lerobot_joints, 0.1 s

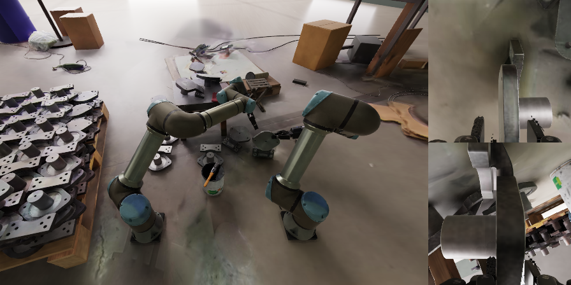R joints 51 -65 104 -61 -39 -136, 499 -344 165, 3 97 -23, -89 13 43, 29. L joints 43 -45 52 -102 -127 44, 532 -226 222, -39 -45 -81, 92 -12 -37, 42. Camera -340 57 954, 71 -1 -71, -2 -100 0
{"right_j1.pos": 51.2, "right_j2.pos": -65.2, "right_j3.pos": 103.9, "right_j4.pos": -61.2, "right_j5.pos": -38.8, "right_j6.pos": -135.8, "right_grip.pos": 33, "left_j1.pos": 43.3, "left_j2.pos": -44.7, "left_j3.pos": 52.1, "left_j4.pos": -102.2, "left_j5.pos": -126.6, "left_j6.pos": 44.0, "left_grip.pos": 48}

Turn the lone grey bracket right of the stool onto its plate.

{"right_j1.pos": 51.0, "right_j2.pos": -66.1, "right_j3.pos": 104.7, "right_j4.pos": -62.0, "right_j5.pos": -38.9, "right_j6.pos": -136.1, "right_grip.pos": 32, "left_j1.pos": 43.3, "left_j2.pos": -44.7, "left_j3.pos": 52.1, "left_j4.pos": -102.2, "left_j5.pos": -126.6, "left_j6.pos": 44.0, "left_grip.pos": 48}
